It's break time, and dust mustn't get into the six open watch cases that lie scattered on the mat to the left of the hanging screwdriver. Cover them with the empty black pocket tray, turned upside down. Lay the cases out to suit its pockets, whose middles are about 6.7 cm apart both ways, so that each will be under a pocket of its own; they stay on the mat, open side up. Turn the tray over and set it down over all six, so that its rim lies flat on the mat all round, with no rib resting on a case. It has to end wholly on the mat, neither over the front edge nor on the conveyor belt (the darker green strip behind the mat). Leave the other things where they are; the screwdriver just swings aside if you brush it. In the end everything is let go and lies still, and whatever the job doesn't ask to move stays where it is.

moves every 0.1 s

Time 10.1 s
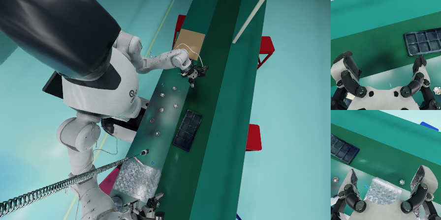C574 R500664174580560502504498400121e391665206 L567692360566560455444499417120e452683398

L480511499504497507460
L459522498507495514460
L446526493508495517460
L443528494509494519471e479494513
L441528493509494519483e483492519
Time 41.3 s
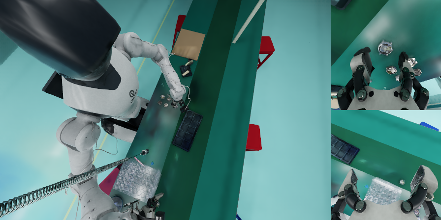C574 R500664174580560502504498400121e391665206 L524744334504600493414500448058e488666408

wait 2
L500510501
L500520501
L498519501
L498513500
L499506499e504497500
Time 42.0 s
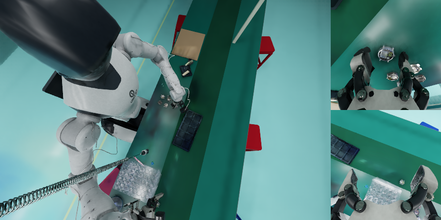C574 R500664174580560502504498400121e391665206 L524751335504600493415500448058e487667407

L499502499e504496502
hold
hold
hold
hold
L500500501500500500465
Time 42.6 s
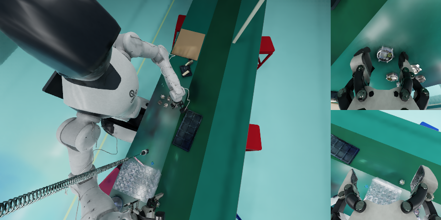C574 R500664174580560502504498400121e391665206 L524751335504600493414500448058e488666407

L500500501500500500465
L500500500499500500477
L500500499499500500490
L499500500500500500490
L499500500500500500490
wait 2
L497483510500495500490
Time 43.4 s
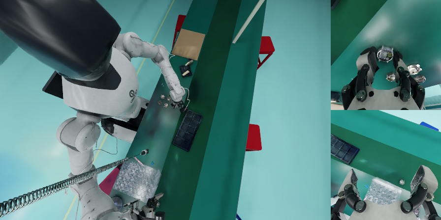C574 R500664174580560502504498400121e391665206 L524750336504600493415500447035e487665409

L494466520500489500490
L491475539500479499490
L485492555500471499490
L479501565501469501490
L480501563500469500490e472465542
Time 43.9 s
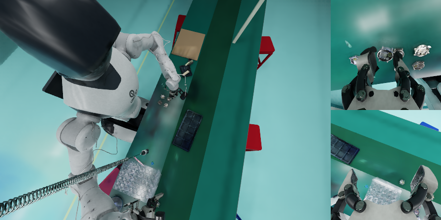C574 R500664174580560502504498400121e391665206 L518743359507600495448499414035e478656427

L487512542501481500490
L492524522502493501490
L497517506500497500490
L498506502
hold
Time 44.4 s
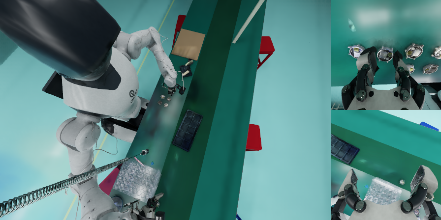C574 R500664174580560502504498400121e391665206 L515749368508600497459500409035e473652431

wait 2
L500505499
L500509499
L500507500
L500503501
hold
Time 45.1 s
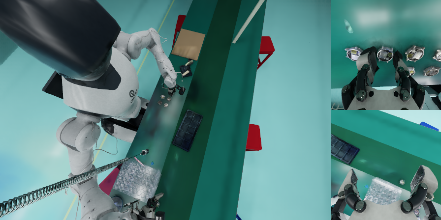C574 R500664174580560502504498400121e391665207 L515751367508600497460500409035e473653431

hold
hold
R491520506499499499460 L500500501500500501526
R482541513498499498460 L500500500500500500526
R472555519500499499460 L502480498500500500518
R467555521500499498460e465521548 L502460496
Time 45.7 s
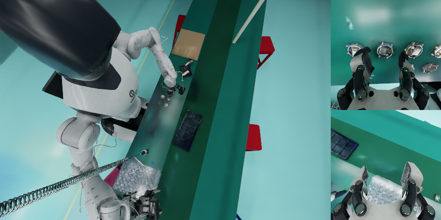C574 R493679179582557502506494400070e384674220 L514746367506600497460500408059e474653430

R463553522500499499467e462514549 L512463474
R459552525500499501482 L518476454
R456546527501499501495 L520489438498501498500
R454543528502498501500 L523496436498501498500
R453540529502498502500e463486543 L520499436
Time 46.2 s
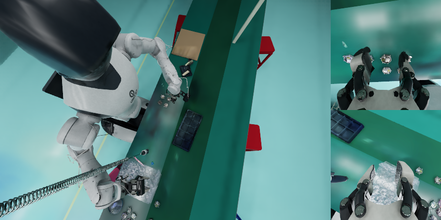C574 R472702192582557505510494401045e368677245 L523738343508600497459500409059e484662416

R453538531502499503500e463479540 L522498437499501499500
R450536536502497504500 L522499437499501498500
R451533538503497503500 L522499437
R455529540503497503500e465462527 L521499438e526501443
R455529546504496504500e466456521 L522499438499500499500e523496442
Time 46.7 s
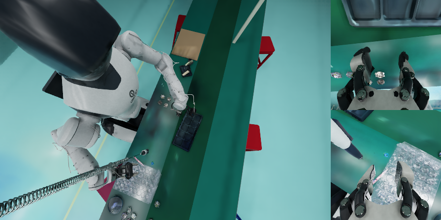C574 R450718210580559511516497401045e352664263 L533738311510599495459500409059e496668387

R460527552504494503500 L523499439
R466525556503492501500 L521499439499501499500
R478518556503492499500e483467510 L519499444
R485514554503492499500e482465497 L516499449
R491508534502494500500 L510499472
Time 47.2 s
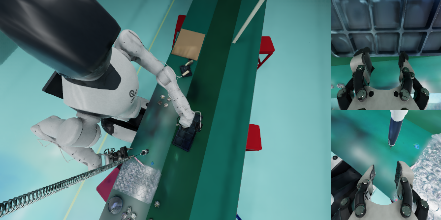C574 R438727236578559523529500404045e343649270 L542738284512599494457499410059e500664359

R496503513 L504498492
L501500502
hold
hold
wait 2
L500513500500500499537
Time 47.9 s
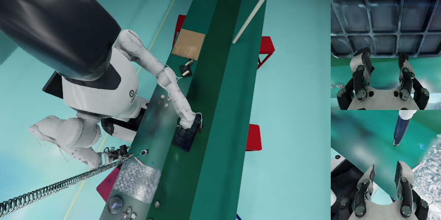C574 R437728237577558525529501404045e343648270 L544739283512599494458500409065e500663356

L500526500500500499537
L496528501501500501524
L497523500501499501506
L499517499
L498515500
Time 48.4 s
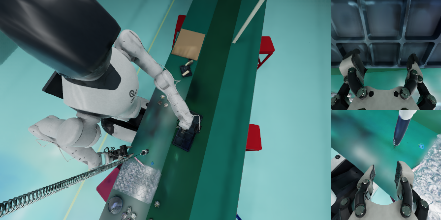C574 R437728237577558525530501404045e343647270 L543750283513599495458500409095e497665352

L499508500
L498503500
hold
hold
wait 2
L500500499499501500460
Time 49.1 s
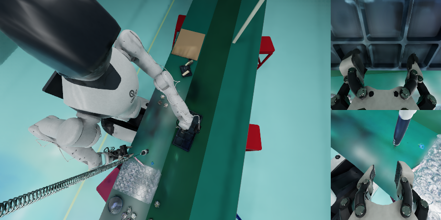C574 R437728237577558525530501404045e343647270 L543751283512599495458500409089e496665352

L500500499499501500460
L500500501500500500467
L500501501500500500478
L500501501500500500478
L500501501500500500478
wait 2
R507501522498495496500 L500484501
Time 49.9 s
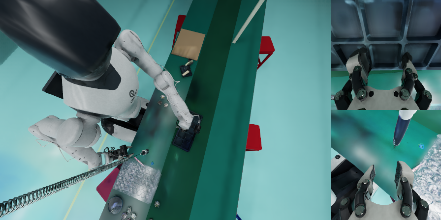C574 R437728237577558525530501404045e343647270 L543751283512599494458500409073e496665352

R515502544497489492500 L500468501
R525501557497486489500e497497481 L500458506500503500490
R533500557494486487500e500505477 L498458514500505500490
R539499557492484485500 L494468531501508501490
R547496551490485483500 L489476541501510503490
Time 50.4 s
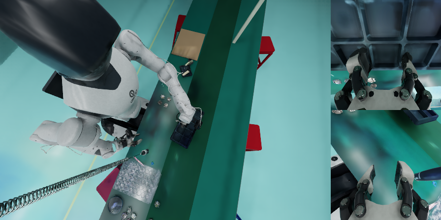C574 R453729265581544538551478417045e344651263 L540734293508600495451500413073e503663368

R552495544486486481500 L486482547502511504490e513487552
R554493541484486479500 L486483547502511504490e512482551
R553492538482486478500 L489481549502511503490
R552490536481486477500e532538480 L488481548502511503490
R545489534481486476500e533534479 L486483547502511504490
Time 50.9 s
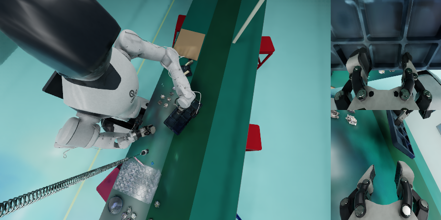C574 R477725283584528546552438442045e355668257 L533726316499600498436498423073e506657391

R539489531480486476500 L486483547501511504490e500474544
R532488528481486476500 L489483546502510503490
R528485524482486475500 L490484543502509503490
R521487520484487477500 L494490523501505502490
R517488517485488479500e530513472 L500496507e505484506
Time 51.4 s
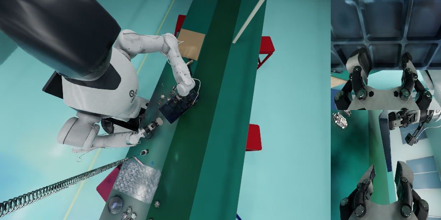C574 R493718297578508562523404483045e370680250 L526720337491600501425494434073e504647409

R510494509492493489500e519506477 L500498498e506488500
R504499502497498497500 L503498501
L501499499
hold
hold
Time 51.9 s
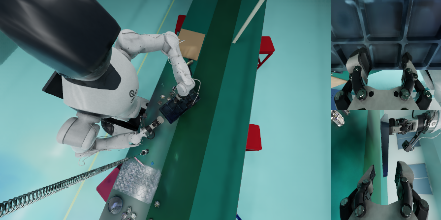C574 R494717299576506564517402489045e375682245 L527719337492600501425495434073e505644409

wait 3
R513502511501500501500
R525503522
R526500522e528512499
R522500517e526509491
R511501509
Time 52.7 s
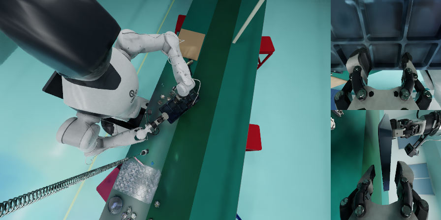C574 R504718307577506564518402488045e384686245 L527719337492600501425495434073e505644409

R504500503
hold
hold
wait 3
R500500500501500501460
R500500500501500501460
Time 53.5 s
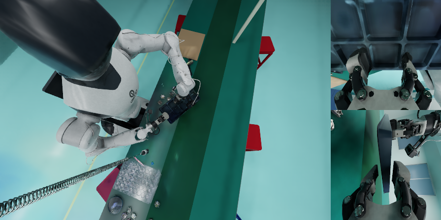C574 R504718307576506564518402488031e385686245 L527719337492600501425495434073e505644409

R500500500500500500469
R500500500500500500485
R500500500500500500485
R500500500500500500485
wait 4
L500500500500500500524
L500500500500500500524
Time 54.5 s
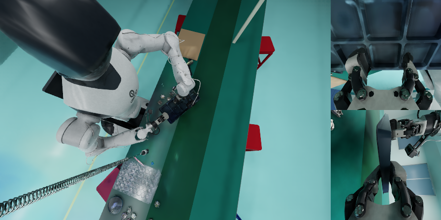C574 R505718307576506564518402488016e385686245 L527719337492600501425495434084e506644409

L500500500500500500518
hold
hold
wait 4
L500480501499500499500
L499460501
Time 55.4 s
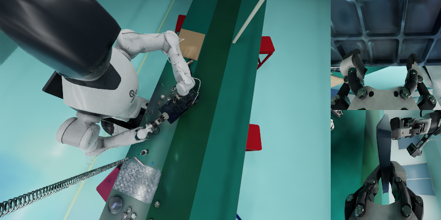C574 R505718307576506564518402488016e385686245 L526714337492600501425494434095e504641413

L495456510491505493500
Re505498485 L488463521484509487500
R499500500507500506490e505498485 L478478530481510486500e445456567
R499499501514500512490 L474489530479511486500e433445561
R500498501520501517490 L471495534480511487500
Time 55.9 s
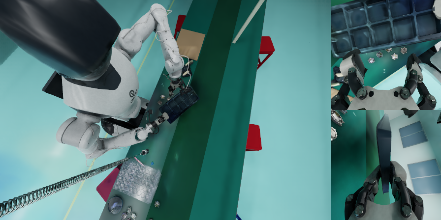C574 R504718307576507565531409474016e386686243 L519699345513593465413494451095e484620436

R500498501524502520490 L470497535481510487500
R500499501528503524490 L471498534483509488500
R500499501530503527490 L472499533484508490500
R500498501533502529490 L483502522492503496500
R500499501535503531490e496501514 L493506513
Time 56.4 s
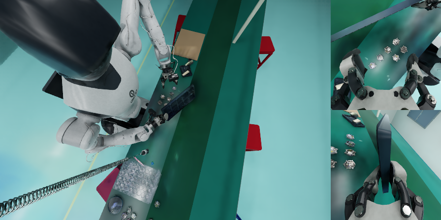C574 R504718308575506566563460433016e383687251 L509697356522577440407499464095e460596443

R500500501535504532490e496501518 L499502503
R499500502536503533490 L500501503
R500499502537503534490 L500501503
R500499502537503534490 L500501502
R499499502535503532490 L500501502
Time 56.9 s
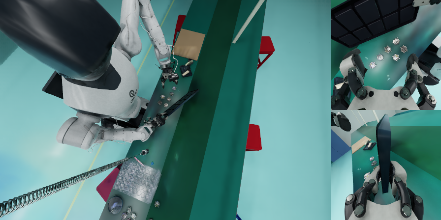C574 R504717309575508566555550433016e382687264 L509697357522577440407499464095e460596443

R499499503534503531490e500499510
R499499504533502530490e501500503
R496499506531500528490
R498498505528501525490
R498498505525501523490
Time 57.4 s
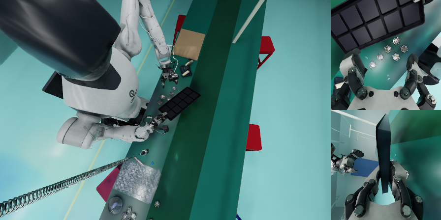C574 R504717309575508566511596475016e382686269 L509697357522577441407499464095e460595443

R498498505521500519490
R497497505518500515490
R497498504510499508490
R497498504503498502490
R498498504
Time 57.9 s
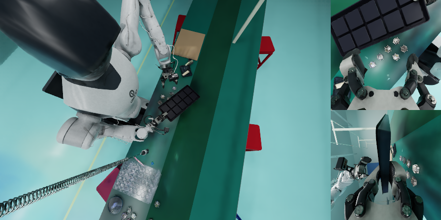C574 R504717309575509566493600494016e382686272 L509697357522577441407499464095e460595443

R498498504
R498498504
R498498505
R499498504
R500499502
hold
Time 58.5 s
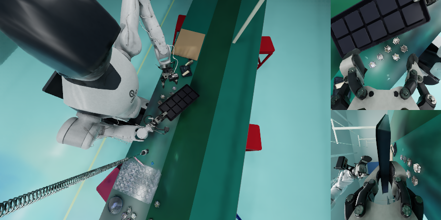C574 R503716310574508567494600495016e383686272 L509697357522577441407499464095e460595443

hold
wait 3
R488509510499492501490
R476518520499483501490
R471522524498480501490
R472522523498480501490
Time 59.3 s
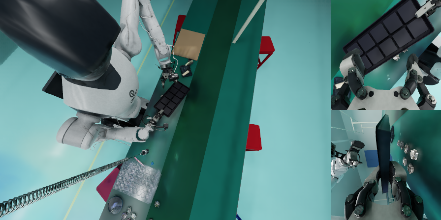C574 R493723319556510582493599492016e385688267 L509697357522577441407499464095e460595443

R476524520499483500490
R482526515499487500490
R490527509499493501490
R498526503
R501515500
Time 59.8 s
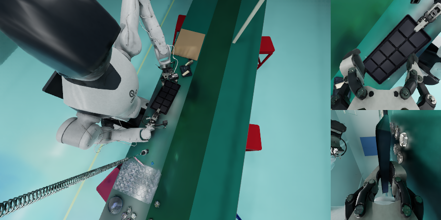C574 R487735324542512590494599490016e392690263 L509697357522577441407499464095e460595443

R501504500
hold
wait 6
R499504500
R497509501500499500490
R498512500
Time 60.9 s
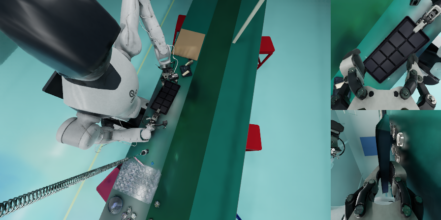C574 R486738324542511590495599490016e393690263 L509697357522577441407499464095e460595443

R499512500
R500507500
R499504500
hold
hold
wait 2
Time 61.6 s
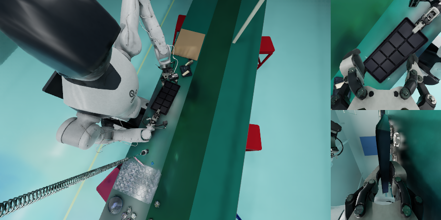C574 R486740324542511590495599490016e394691263 L509697357522577441407499464095e460595443

R500502501494500503533
R501503502488500506533
R501502502487500505526
R500504502486500505507
R499507501486500506500
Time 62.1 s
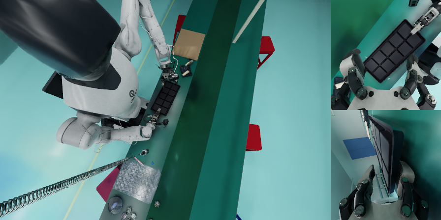C574 R487744324539536585484593468047e391690263 L509697357522577441407499464095e460595443

R500506502487500505500
R498504497492500503500
R496501493496500502500
R494501488
R494501487
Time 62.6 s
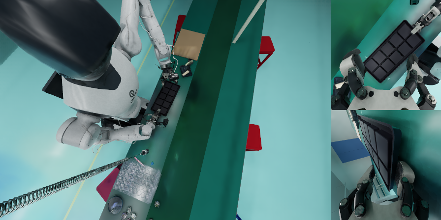C574 R486745323537547580480588458047e390690262 L509697357522577441407499464095e460595443

R493500485
R492499483
R490488479
R489478477
R490470478
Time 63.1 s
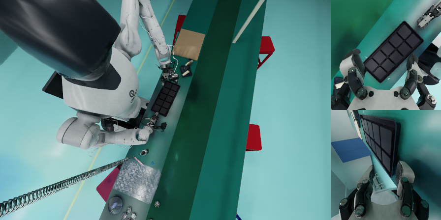C574 R481739313537547580479588458047e384688257 L509697357522577441407499464095e460595443

R491467481
R495479489
R498493496
hold
hold
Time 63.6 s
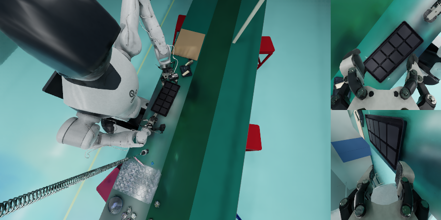C574 R480733309537547580480588458047e380686255 L509697357522577441407499464095e460595443

hold
hold
hold
hold
hold
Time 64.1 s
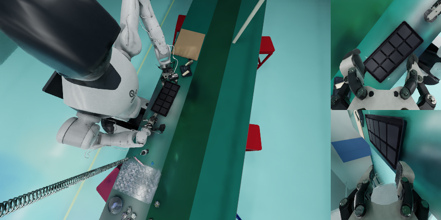C574 R479732309537547580480588458047e380686255 L509697357522577441407499464095e460595443

hold
hold
hold
hold
hold
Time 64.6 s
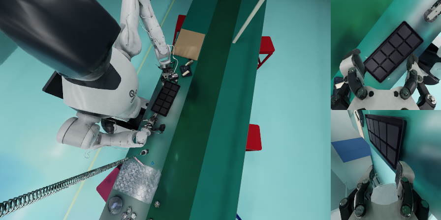C574 R479732309537547580480588458047e380686255 L509697357522577441407499464095e460595443

done
